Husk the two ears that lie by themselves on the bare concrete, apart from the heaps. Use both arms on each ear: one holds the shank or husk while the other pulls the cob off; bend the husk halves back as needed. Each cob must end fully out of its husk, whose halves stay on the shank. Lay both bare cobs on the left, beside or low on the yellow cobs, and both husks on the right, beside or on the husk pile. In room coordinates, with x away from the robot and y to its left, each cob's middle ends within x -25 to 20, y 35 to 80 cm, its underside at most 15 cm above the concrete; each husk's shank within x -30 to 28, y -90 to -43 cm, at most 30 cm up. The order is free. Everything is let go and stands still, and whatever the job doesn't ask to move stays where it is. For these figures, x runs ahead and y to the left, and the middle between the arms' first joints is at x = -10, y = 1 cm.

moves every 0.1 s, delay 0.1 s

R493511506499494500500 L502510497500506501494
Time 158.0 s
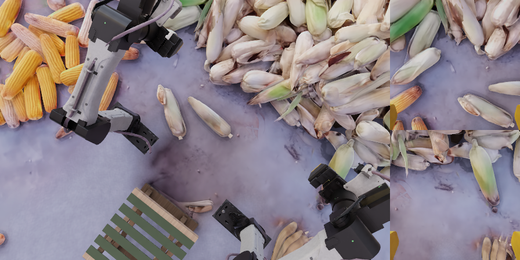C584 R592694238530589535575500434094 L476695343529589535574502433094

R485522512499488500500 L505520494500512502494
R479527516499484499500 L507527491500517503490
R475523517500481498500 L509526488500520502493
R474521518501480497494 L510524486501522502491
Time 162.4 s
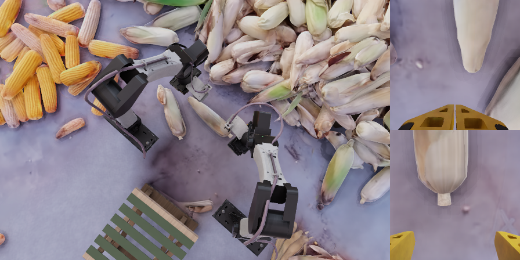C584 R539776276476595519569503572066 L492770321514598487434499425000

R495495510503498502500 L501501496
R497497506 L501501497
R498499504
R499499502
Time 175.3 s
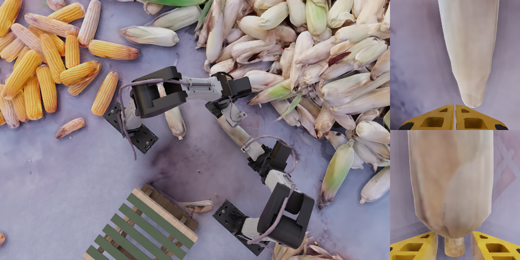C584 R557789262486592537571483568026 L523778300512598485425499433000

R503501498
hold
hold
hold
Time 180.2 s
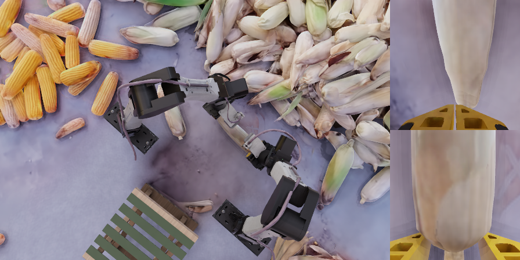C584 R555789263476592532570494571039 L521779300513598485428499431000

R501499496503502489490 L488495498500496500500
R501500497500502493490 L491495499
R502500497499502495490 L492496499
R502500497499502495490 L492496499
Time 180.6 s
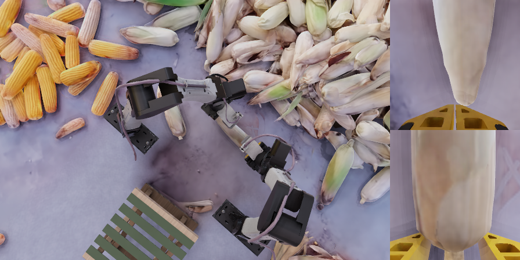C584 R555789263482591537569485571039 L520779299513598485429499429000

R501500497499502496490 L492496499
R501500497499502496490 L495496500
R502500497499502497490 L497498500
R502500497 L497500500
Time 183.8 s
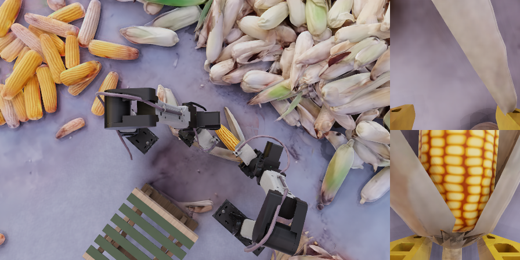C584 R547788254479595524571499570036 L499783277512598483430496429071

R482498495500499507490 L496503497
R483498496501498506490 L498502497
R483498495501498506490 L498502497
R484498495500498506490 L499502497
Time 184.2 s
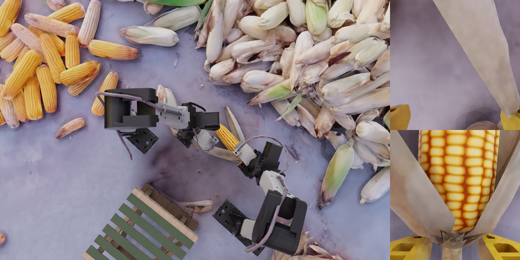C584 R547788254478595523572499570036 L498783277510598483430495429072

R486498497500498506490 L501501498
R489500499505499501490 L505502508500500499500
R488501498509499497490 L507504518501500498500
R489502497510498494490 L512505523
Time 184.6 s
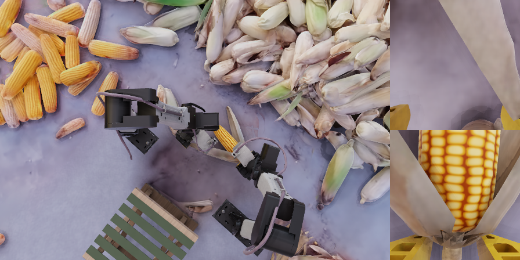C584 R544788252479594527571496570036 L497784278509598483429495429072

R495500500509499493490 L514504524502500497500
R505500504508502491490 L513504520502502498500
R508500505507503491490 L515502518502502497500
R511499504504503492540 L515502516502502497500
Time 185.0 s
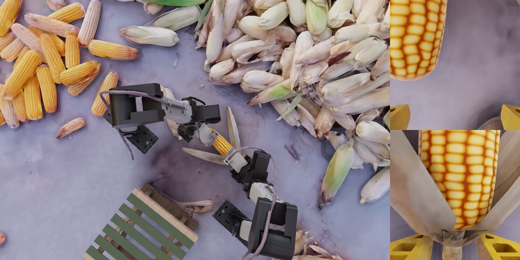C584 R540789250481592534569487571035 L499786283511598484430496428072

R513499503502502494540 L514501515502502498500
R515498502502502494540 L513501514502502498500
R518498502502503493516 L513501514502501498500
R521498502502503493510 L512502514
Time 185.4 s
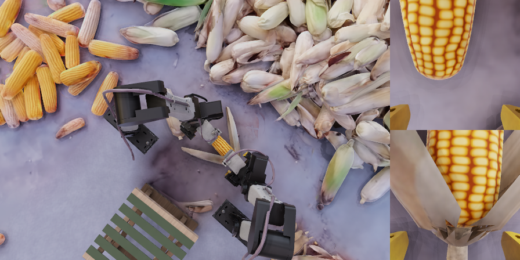C584 R538789249479592534568488573084 L501787286512598485430497429072

R522498504502504492500 L511501513
R521498505502504492500 L510500511
R519498505502503492500 L508500509
R519498505502503492500 L507500508
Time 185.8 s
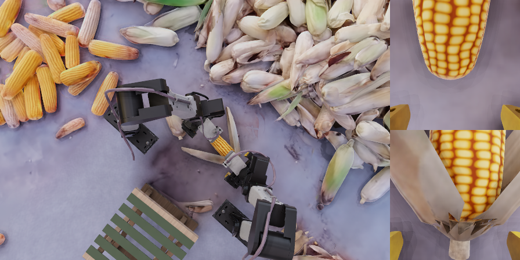C584 R539789249479591535568488572087 L503787287512598485429498429072

R520498506502504492500 L507500508
R520498506502504492500 L507500508
R517499505501503492500 L505499506
R514499505501502493500 L503500504
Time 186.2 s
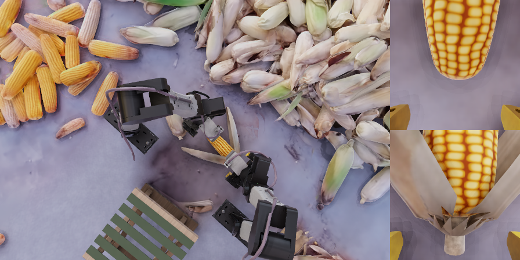C584 R541789249481592536569486571087 L504787288513598485429499429072

R511499505501502494500 L501500502
R508499505501502496500
R505498505
R502498504
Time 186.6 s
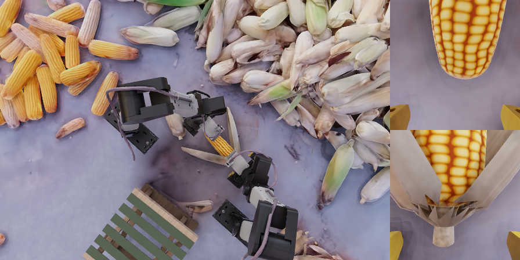C584 R543789249486592536569483571087 L504787289513598486429499429072

R501498504
R500499504
R499499503
hold
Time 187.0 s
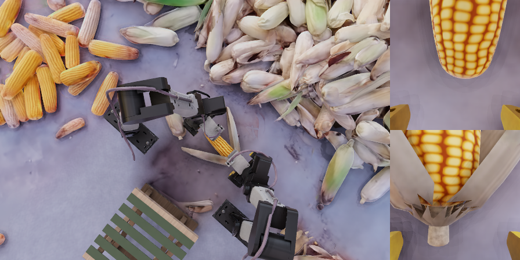C584 R544789250487592536569482570087 L504787289513598486429499429072

hold
hold
hold
R493499503500500506507 L505501491495500495481
R487498506500500511507 L510503483491500490481
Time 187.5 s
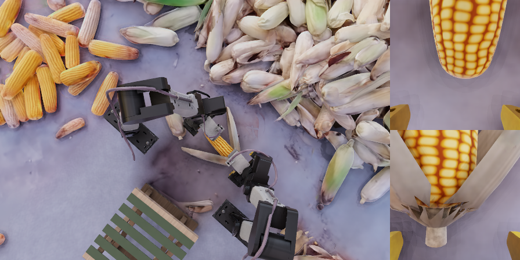C584 R544789251487592537569482570090 L506787289516598486429501429062

R482498508499500515500 L509504475486501489491
R479500503498499517500 L499507470484501494500
R480502499497499516500 L497507470483501496500
R484503496497499512500 L497504474485501497500
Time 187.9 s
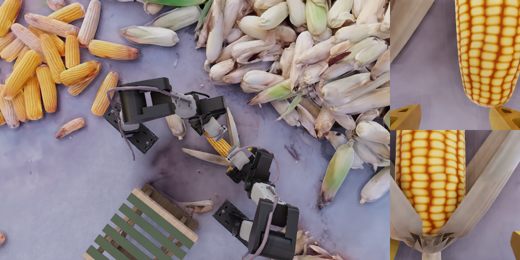C584 R540787254477590538571488570093 L512788286529593480430507429054

R485501499498499511500 L498502474485501497500
R486500501498500511500 L499501474486502497500
R486499503499500511500 L501501473485502496500
R487499504499500511500 L501499472485502496500
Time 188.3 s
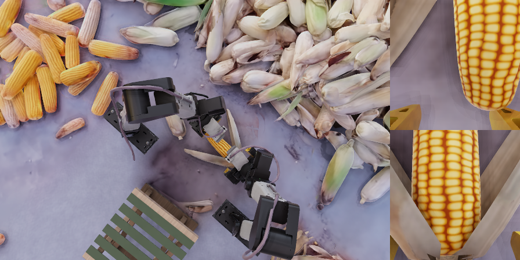C584 R538788253472589536571494570093 L514789285534591476430507429054

R487498506500500511500 L501498472485503496500
R487497506500500510500 L499498472485503497500
R487497506500500511500 L501498470484504496500
R487497506500500510487 L501497470485504497500
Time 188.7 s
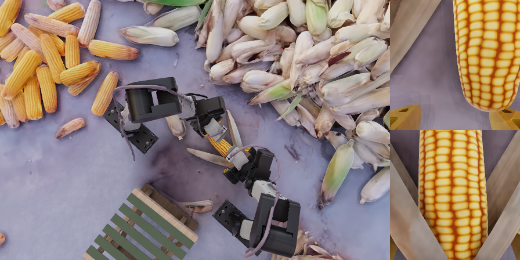C584 R538788253470588536572496569094 L514790284537589474432507427054

R487497506501499510487 L501495470486504498500
R487498505501499509491 L500493471487505498500
R485498502500497509500 L500493474489504498500
R485498502500497509500 L500493474489505498500
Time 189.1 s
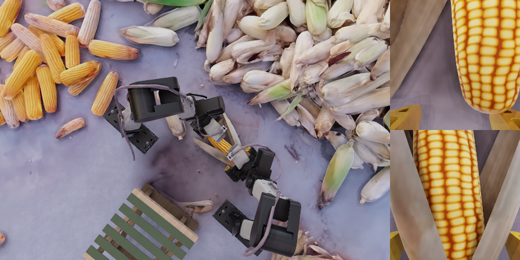C584 R538788254470588537573496568083 L515790283538588472432506427054

R485498502501497509500 L500493474489505498500
R485498502501497509500 L500493474489505498500
R485498502500497509500 L500493474489505498500
R485498502501497509500 L500493474489505498500
R485497502501497509500 L500493474489505498500
R485498502501497509500 L500493474489505498500
R485497502501497509460 L500494474489505498479
R485497502501497509460 L500493474489505498479
R485498500500497509460 L499494476490505498490
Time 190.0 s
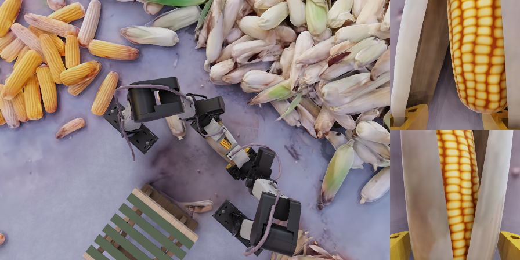C584 R538788255470588537573496568069 L515790283538588470432505427032

R485496499500497509460 L500494477490504498500
R485497498500497509460 L499494476490505498500
R485497499500497509460 L499494477490505499500
R485497498500497509490 L500494477490505498500
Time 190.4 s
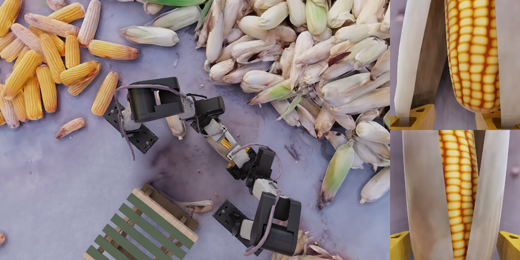C584 R539788255470588537573496568068 L515790283538588470432505427031

R485497498500497509490 L500494477490505498500
R485497498500497509490 L500494477490505498500
R485497499500497509490 L500494477490505498500
R486497499500497509490 L499494477490505498500
R486497498500497509490 L500494477491505498500
R486497499501498508490 L499494477491505498500
R485497499501498508490 L500494477491505498500
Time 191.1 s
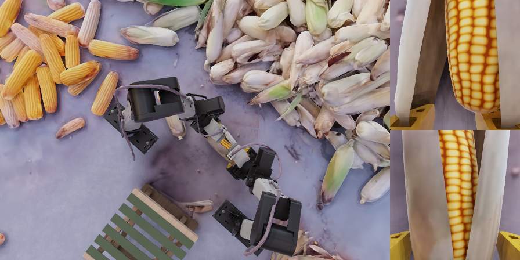C584 R539788255470588537573497568068 L515790282538587470432505427031

R485497498500498508490 L499494477491505498500
R486497498500498508490 L500494477491505498500
R486497498501498508490 L499494477491505498500
R486497498501498508490 L499494477491505498500
R486497498500498508490 L499494477491505498500
R500500500500500500490 L500500500500500500500
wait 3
R499500500500500500522
R499500500500500500522
R499500500500500500519
R504502498
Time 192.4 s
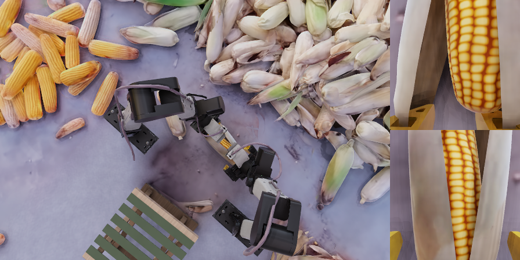C584 R537787256466586537573499569089 L515790282538587470432505427031

R506503498499501496500
R506503498499501496500
R506503498499501496500
R511503492498499497500 L499498500499500500500
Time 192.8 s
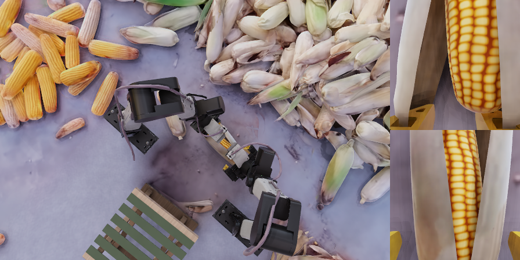C584 R537787256467587537573498568089 L515790282538587470432505427031

R515504487497497498500 L499497500498500500500
R518503483497496499500 L498496499497500499505
R519502484498494499500 L498495498496500499505
R516500486499493500500 L496495496495500499517
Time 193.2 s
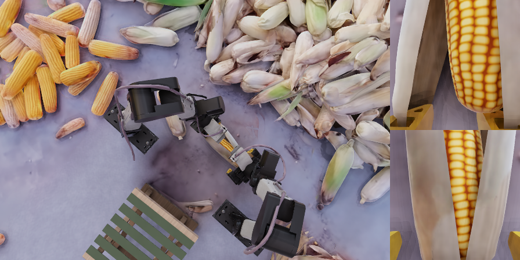C584 R542788250468589532573502568089 L515790282538587469432504427036

R513500489501492500500 L495495495495500499514
R510499492501493501500 L494496495496500499507
R505499495501494501500 L493497496497500500500
R501499498502495502500 L493497494496499500517
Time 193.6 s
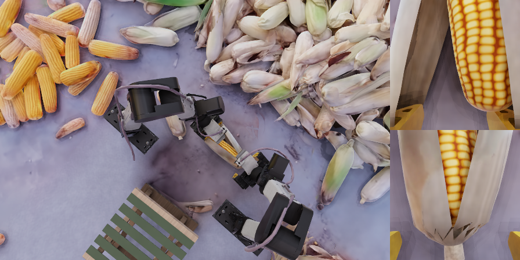C584 R546789247468590529570502572089 L515790281539586467431503427050

R499499500502497502500 L493497492496499500516
R498499499501498502500 L492497492496499501507
R498499499 L493498491496499501517
R498499499 L495498489495500501517
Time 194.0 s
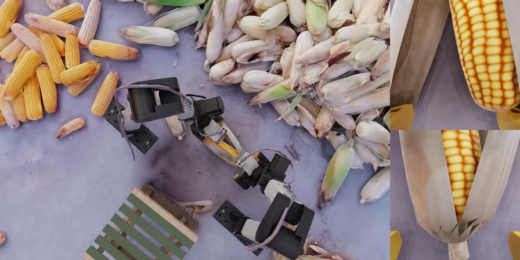C584 R546789247467590529568501573089 L515789280540585466432503426074

L495498489496500501520
L496499489496500501512
L495499491497501501506
L494500492497501502500
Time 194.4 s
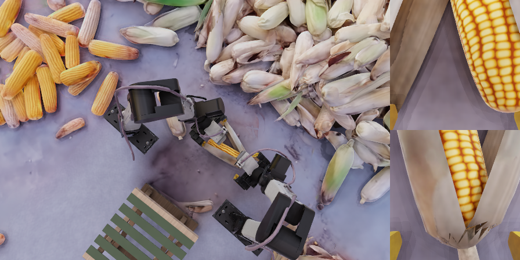C584 R546788247466589530568501574089 L516789279541584465433502426093

L494500494498501502500
L494500494
L494500494
L494500494
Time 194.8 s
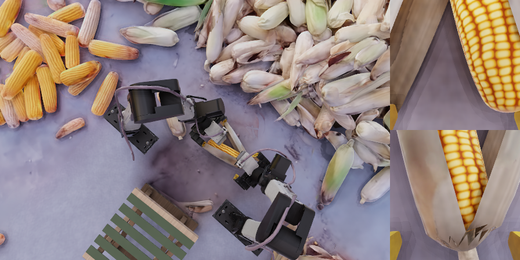C584 R546788247466589530567501574089 L516789279541584465433502426093

L494500494
L494500495
L495500497
L496500498
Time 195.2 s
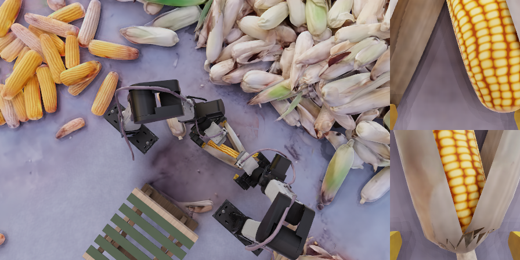C584 R546788247466589530567501574089 L516789278540584464433500426093

L496500499
L497500500
hold
L500500502
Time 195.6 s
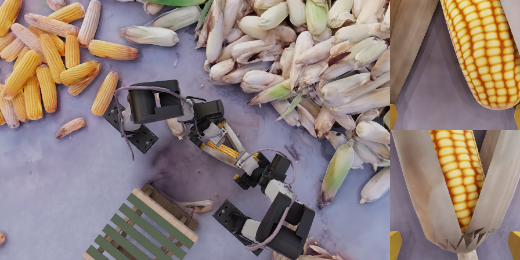C584 R546788247466589530567501574089 L514789276539584462432498426093

L501500503
L501500503
L501500503
L501500503
L501500503
L501500503
L501500503
R502501501498493498492 L501500503
R504502501497486495492 L501500502
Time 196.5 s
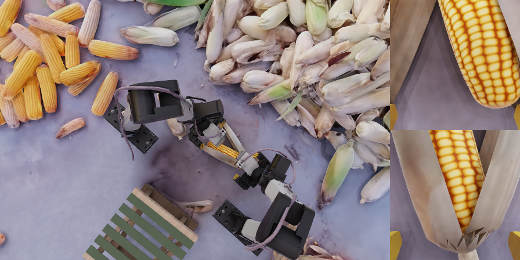C584 R546788247465589528567503574086 L514789277539584462432499427093

R507503504497481492486 L501500502
R509504503497478490490
R506504502498482492489
R504503500499488494493
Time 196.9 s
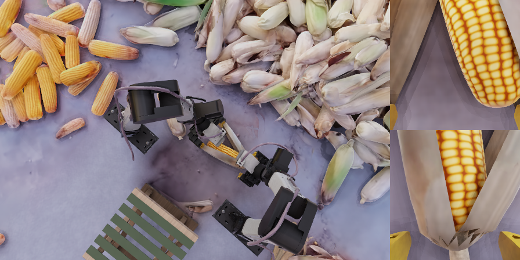C584 R548789248465592519554503584069 L514789277539584463432499426093

R501502499500493496500
R500502498500496497500
R499502499499497497500
R499502499499497498500
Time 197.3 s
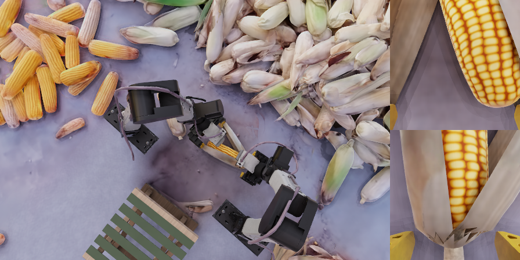C584 R549789248466593517550502586066 L514789277539584463432499426093

R499502499499498498489
R500501499500499499489
R500500500500500499495
hold
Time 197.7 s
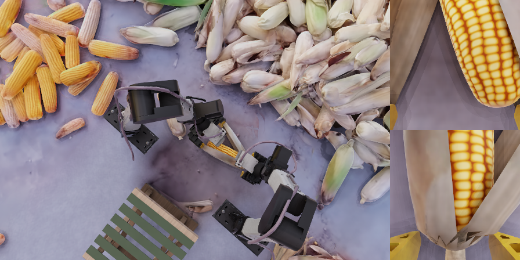C584 R549789248467593516549502587056 L514789277539584463432499426093

hold
hold
R499500499500500500460
R499500499500500500460
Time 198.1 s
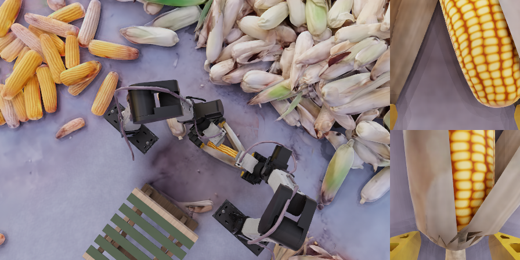C584 R549789248468593516549502587037 L514789277539584463432499426093

R499500499500500501464
R499500499500500501464
R499500499500500501464
hold
